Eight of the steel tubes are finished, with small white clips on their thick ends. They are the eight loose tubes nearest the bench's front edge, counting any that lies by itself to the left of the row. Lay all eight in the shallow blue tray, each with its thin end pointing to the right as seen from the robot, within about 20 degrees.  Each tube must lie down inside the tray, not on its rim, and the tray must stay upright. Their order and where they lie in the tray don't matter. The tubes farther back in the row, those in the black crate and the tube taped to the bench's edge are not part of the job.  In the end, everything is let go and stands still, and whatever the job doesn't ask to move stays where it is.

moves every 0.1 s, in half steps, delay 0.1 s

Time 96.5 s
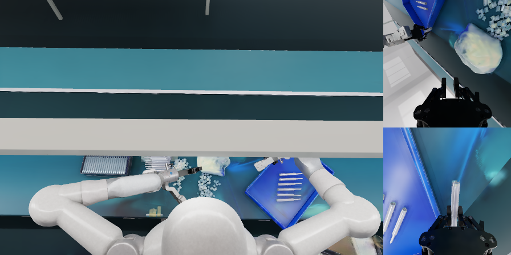C564 R613795341492599512454485588012e630690266 L512757319577554534440579513014e391691274

R657502458483556492490e505502492
R623500458487546493490e505502492
R590496467490536495490e503502494
R552494481494522497490e502502498
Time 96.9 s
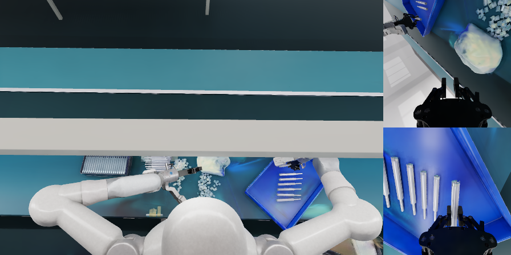C564 R641796333499600502489498599012e631690264 L512757319577554534440579513014e391691274

R521498490498508500490e500502500
R504502496
hold
hold
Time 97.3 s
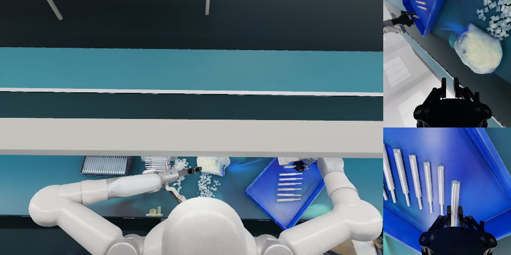C564 R646796331500600500494500600012e631690263 L512757319577554534440579513014e391691274

hold
L491506509498494502500e500500498
L462526534489478507500e496500496
L422554560479458512500e493500489
L380580574470440517500e490500483
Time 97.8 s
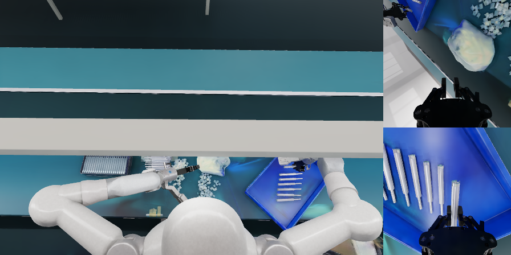C564 R646796331499600500495500600012e631690263 L507761323571558539436577501014e391691274

L342600569460428522500e488502481
L315614542449420525500e486502478
L298616506443416526500e486504477
L301610464439416526500e486504475
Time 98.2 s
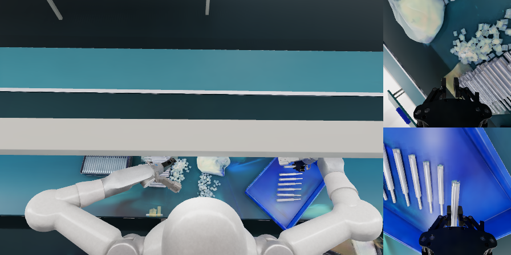C564 R646796331499600500495500600012e631690263 L479780334541579546437561452014e389692271

L320594430439420522500e486504477
L352572409444428518500e488502477
L387550404450440513500e490502481
L426530420461456508500e493502485
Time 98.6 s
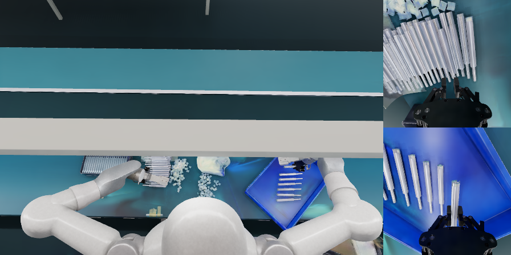C564 R646796331499600500495500600012e631690263 L439802317504599514478515404014e386692266

L458512454478472504500e495502491
L485502484492488501500e498502496
hold
hold
